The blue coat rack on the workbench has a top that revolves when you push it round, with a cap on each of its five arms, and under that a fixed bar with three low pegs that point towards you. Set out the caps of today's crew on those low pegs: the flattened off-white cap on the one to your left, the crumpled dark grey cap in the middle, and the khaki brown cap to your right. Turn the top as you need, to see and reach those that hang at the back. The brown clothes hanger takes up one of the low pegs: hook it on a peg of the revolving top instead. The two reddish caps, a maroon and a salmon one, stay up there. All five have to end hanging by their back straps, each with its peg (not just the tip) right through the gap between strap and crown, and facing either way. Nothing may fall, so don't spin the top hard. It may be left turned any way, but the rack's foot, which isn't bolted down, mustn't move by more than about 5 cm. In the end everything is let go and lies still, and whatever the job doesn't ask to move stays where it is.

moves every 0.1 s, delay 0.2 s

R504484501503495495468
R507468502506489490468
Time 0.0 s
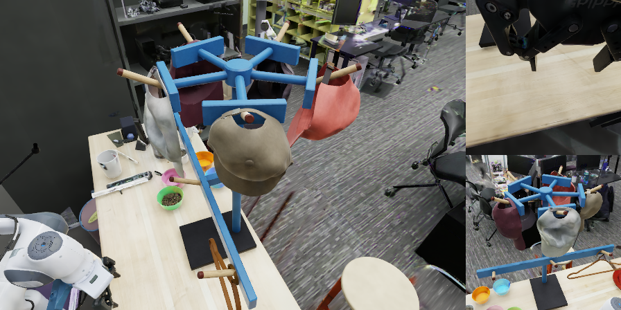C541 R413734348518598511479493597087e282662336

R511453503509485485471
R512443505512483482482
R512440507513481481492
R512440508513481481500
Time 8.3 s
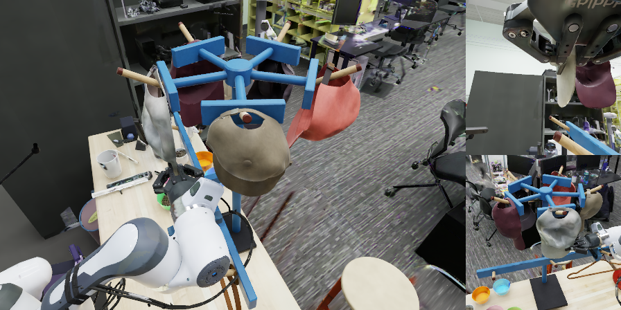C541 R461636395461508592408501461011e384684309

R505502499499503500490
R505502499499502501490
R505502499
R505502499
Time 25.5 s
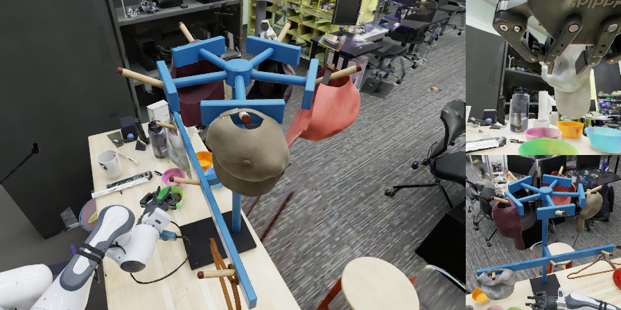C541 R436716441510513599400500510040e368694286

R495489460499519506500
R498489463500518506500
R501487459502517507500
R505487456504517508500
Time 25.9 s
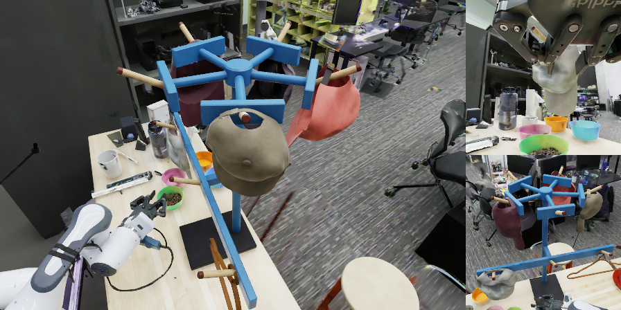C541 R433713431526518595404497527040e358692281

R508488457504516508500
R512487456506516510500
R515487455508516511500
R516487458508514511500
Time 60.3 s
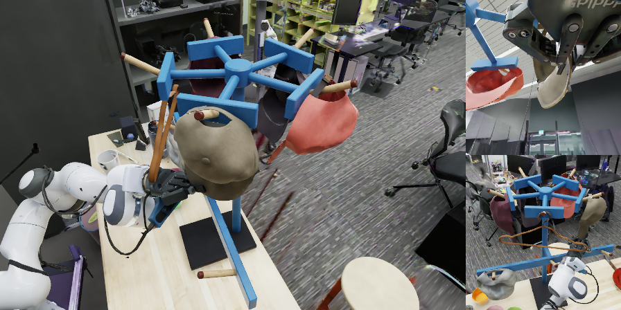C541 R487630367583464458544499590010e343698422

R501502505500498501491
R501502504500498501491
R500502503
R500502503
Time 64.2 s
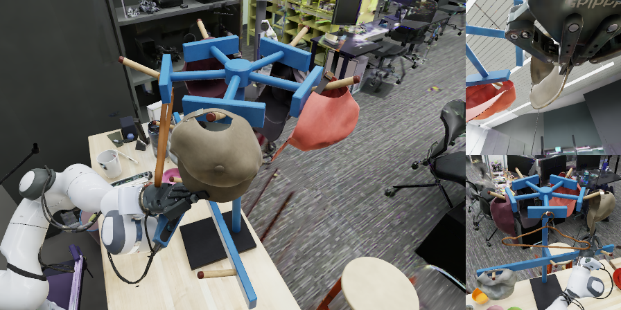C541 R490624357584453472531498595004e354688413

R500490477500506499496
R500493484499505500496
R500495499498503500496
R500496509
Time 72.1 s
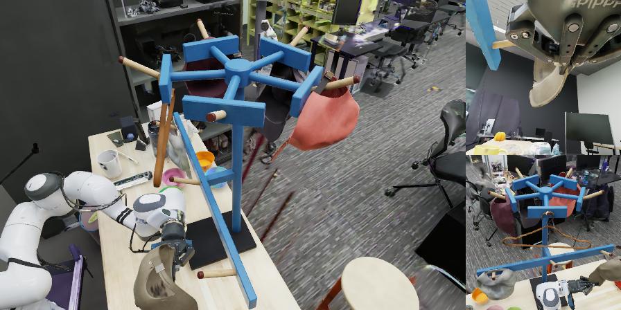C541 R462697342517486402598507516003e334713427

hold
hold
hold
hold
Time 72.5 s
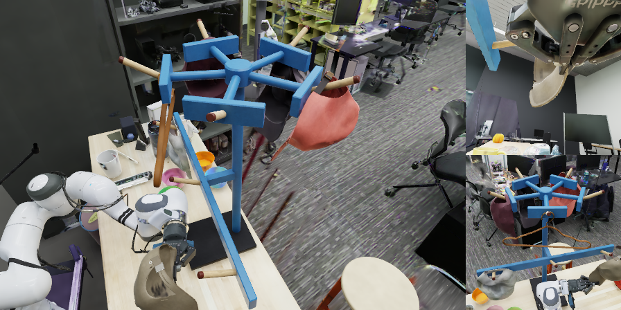C541 R463697342516486402599507515003e335713427

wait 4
R505502504499500499497
R512505508498499497497
R519506511498499494497
R524506512497500493497
R526506511496500493497e527510498
R527506510495500492497e529511497
R527507509496501494497
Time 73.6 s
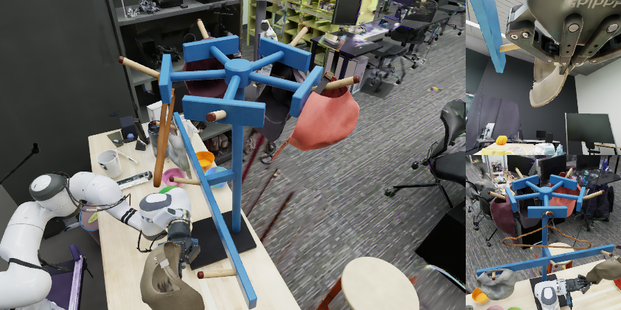C541 R467699346517484403599503517003e338714427

R527508509497501496497
R527508508497501498497
R527509508
R526511507e527506494
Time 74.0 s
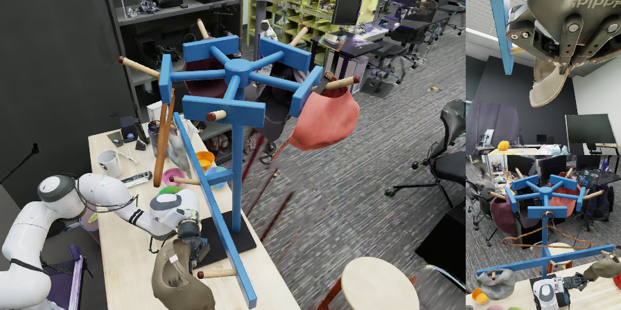C541 R474702349516482403599499517003e344715426

R526513507e527506493
R525516505496503502497
R524518504496504504497
R520518504497502504497
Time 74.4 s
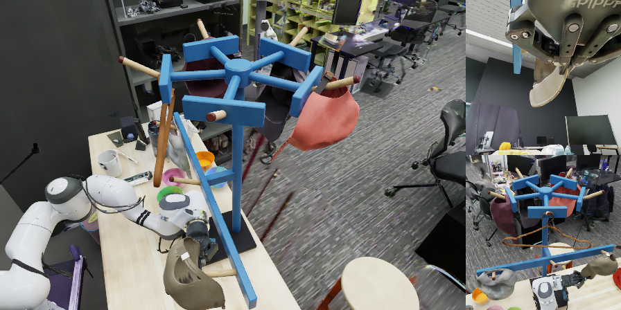C541 R480705351515480403599498516003e350716425

R520521505496502506497
R518523506496502508497e520508493
R517524507496502508497e518507494
R517526508496502509497
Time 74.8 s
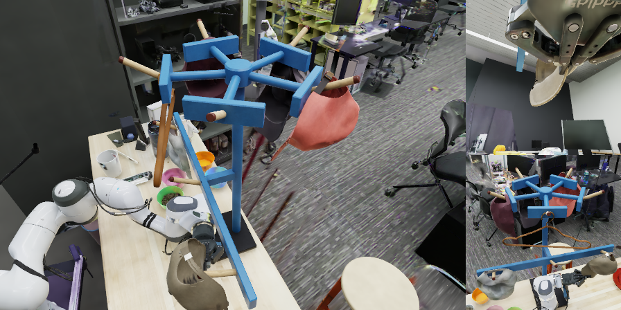C541 R483707350511477403599500512003e356717423

R516527509497502509497
R515529511498501510497
R515531511498501511497
R516533512498501511497e512507495
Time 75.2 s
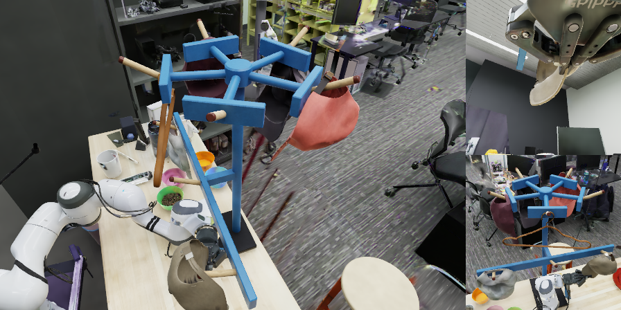C541 R484707348507472404600504507003e360718421

R516535512498501512497e512508495
R516534513499499510497
R516534514502498509497
R515533516503497508497
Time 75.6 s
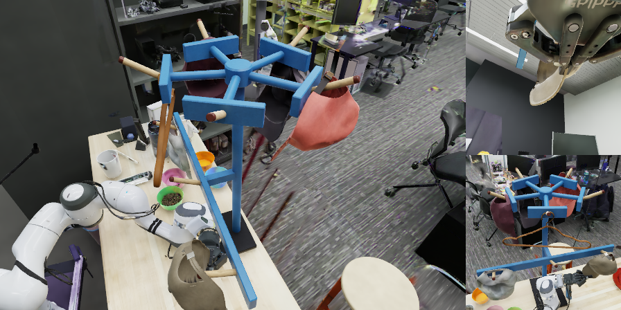C541 R484708347505469405600508502003e362718420

R515533516503497508497
R515533516503497508497
R514533515503497508497
R514533515503497508497
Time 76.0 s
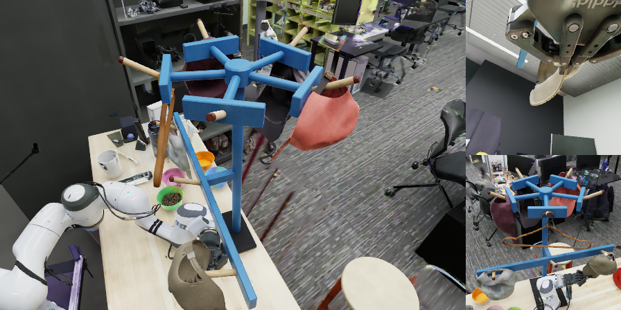C541 R485708347504467406600509501003e363719420

R514533515503497507497
R514533515503496507497
R514533515503496507497
R514534515503496507497
R514534515503496507497
R514534515503496507497
R500500500500500500497
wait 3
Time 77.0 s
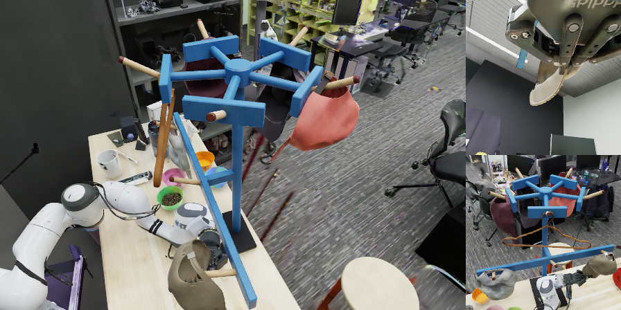C541 R484708347504467406600509501003e363719420

hold
R500501498
R501501498
R501500502502499501497
R502499506505499501497
R502498510507498501497
R502498513509497502497
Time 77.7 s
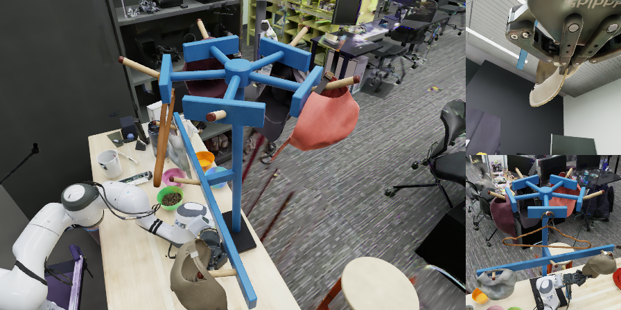C541 R485708348504467406600509501003e363718420

R502498514510497502497
R502499514511497503497
R504501514510497503497
R505503514510497504497
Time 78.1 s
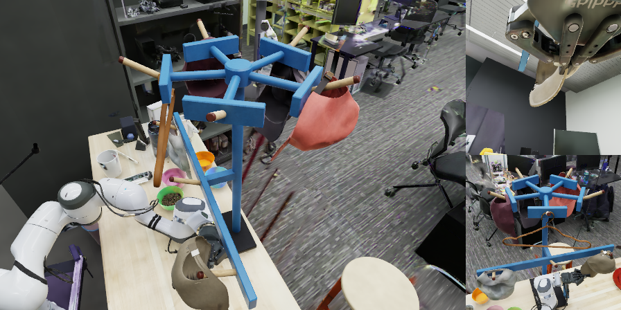C541 R485706351506472404600508504003e362715420

R507507512508497504497
R508510510506497504497
R508512508504497504497
R509514507504496505497
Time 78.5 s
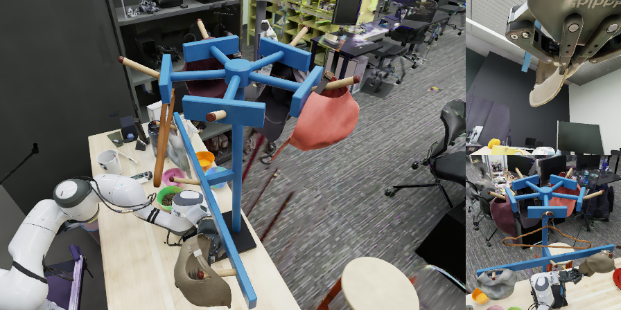C541 R485706355509478403599509507003e360711420

R510515507504496505497
R510514507504496505497
R508512505503497504497
R507510504503497504497
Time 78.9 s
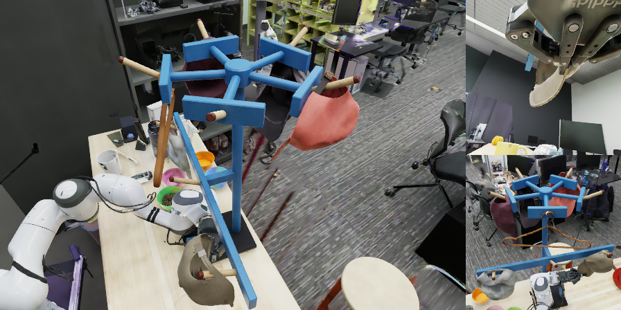C541 R486707356511480403599511509003e360711420

R506509503503497503497
R506508502503498503497
R505507502503498503497
R505507502503498503497
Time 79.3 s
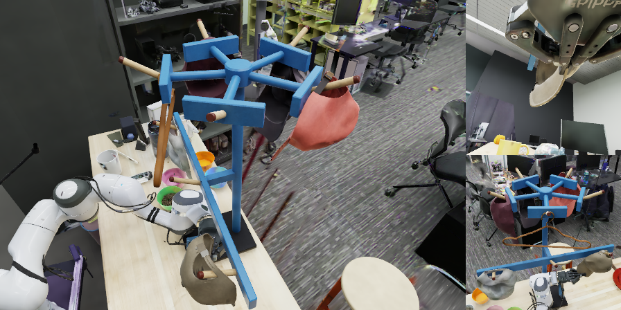C541 R487708357512480403599512510003e360711420

R504506501503498502497
R502505500
R501503499
R500501499
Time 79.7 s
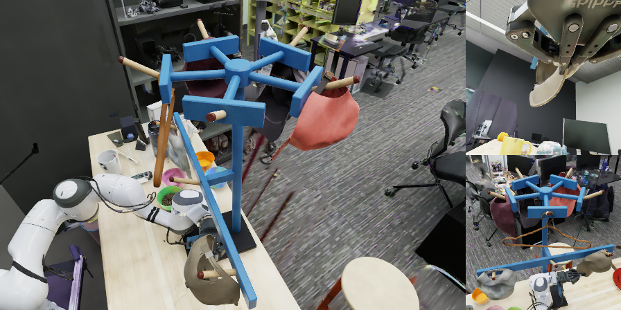C541 R488709358514482403598513512003e360711420

hold
hold
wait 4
R499501499500500500540
R499501499500500500540
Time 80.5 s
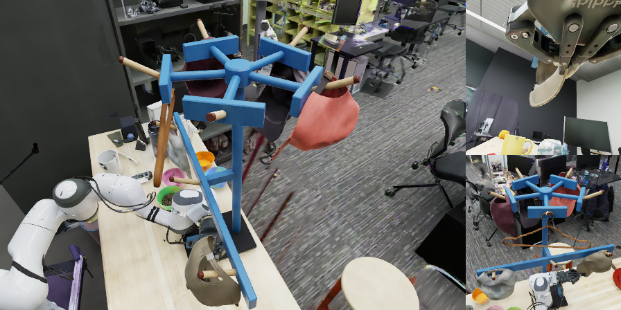C541 R489710358514483403598513512003e360711420

R499500500500500500540
R499500500500501500540
R499500500500501500535
R499500500500501500525
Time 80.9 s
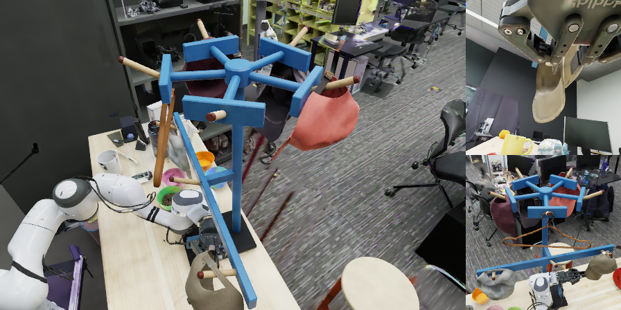C541 R489710357515483403598514512030e360711420

R499500500500501500515
R499500500500501500506
hold
hold
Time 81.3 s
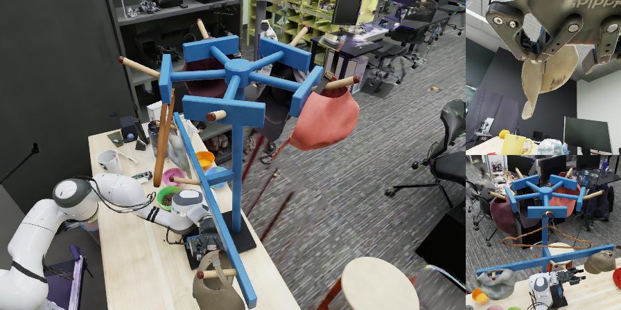C541 R489710357515483403598514512060e360711420

hold
hold
hold
hold
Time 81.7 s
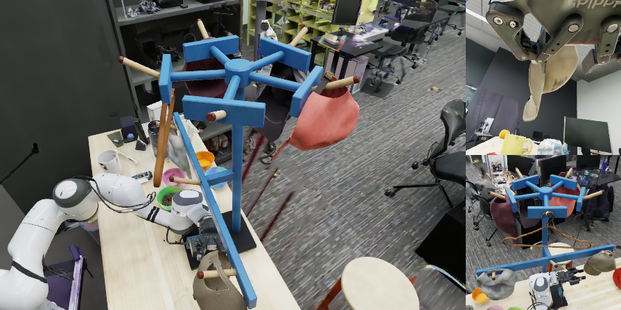C541 R489710357515483403598514512060e360711420

hold
hold
hold
hold
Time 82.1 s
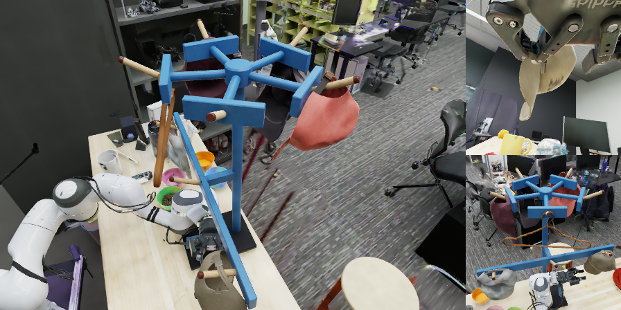C541 R488710357514483402598514512060e360711420

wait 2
R493498508500496500500
R484495515500493500500
R471490517500489500500
R460484515499486500500
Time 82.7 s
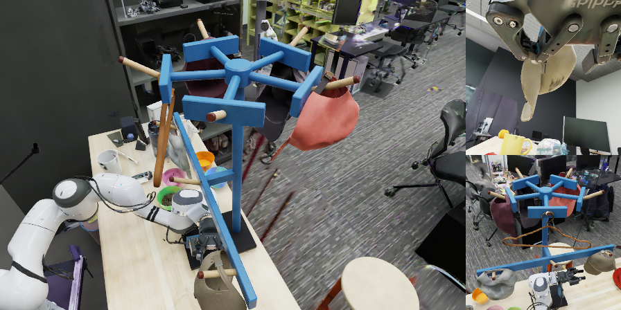C541 R488710358514483402598514512060e358710421

R463484507499487499500
R460483498499487499500
R459483492499486499500
R462483489499486499500
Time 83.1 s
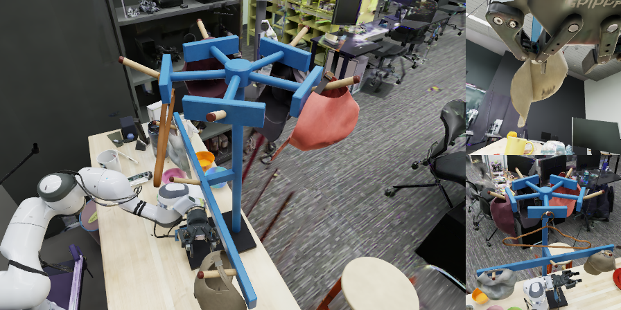C541 R479706365523484404597514521060e344707424

R455478491501483500500
R449473494502480501500e410482489
R445464499504476502505e400477478
R443459502506474503505
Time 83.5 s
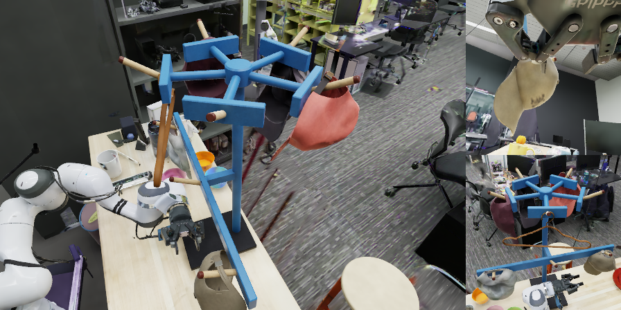C541 R468700365534483408594514532060e326702424

R445456505508473505500
R449456507510473507500
R454457508511472508500
R458458510511472508500
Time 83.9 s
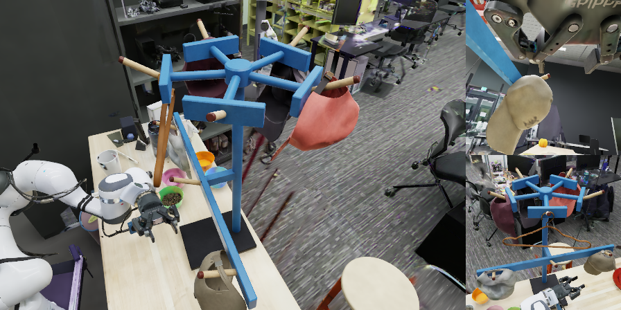C541 R453684368555488417584512554065e300695416

R460459512511472508500
R461459515511472507500
R463455518510471506500
R465453521509471506500
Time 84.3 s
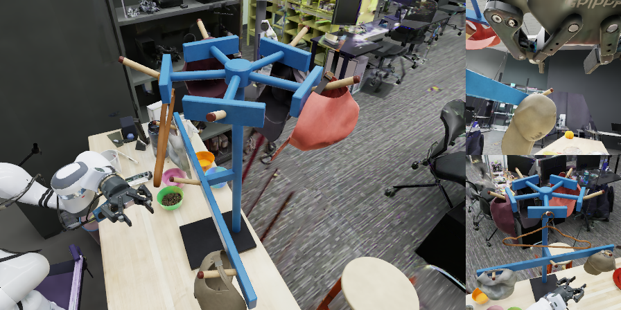C541 R439667372574501433567509574065e278686397

R470450523508471505500
R474447526508471504500
R481441530507472502500
R486437532506473501500
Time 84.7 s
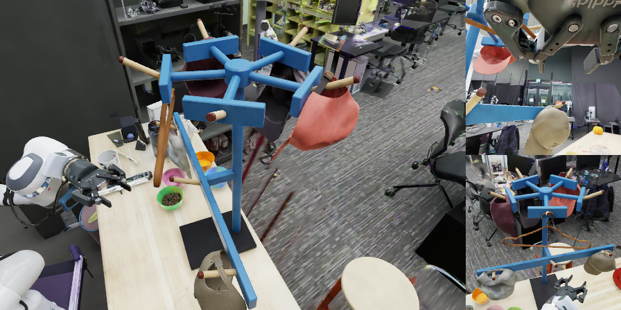C541 R428650377588510454546506589065e266681374

R493434534505475500500
R498432535504475499500
R504430536503476498500
R508429536502477497500e532467469
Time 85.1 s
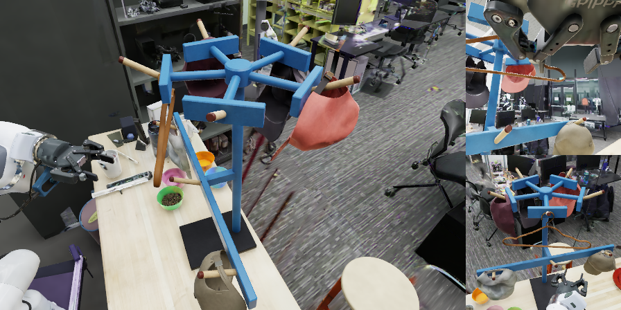C541 R422631385596513476524502597065e266676357

R510428536502477496500e536466473
R510427536501478495500
R509426536501478495500
R508424536501478495500
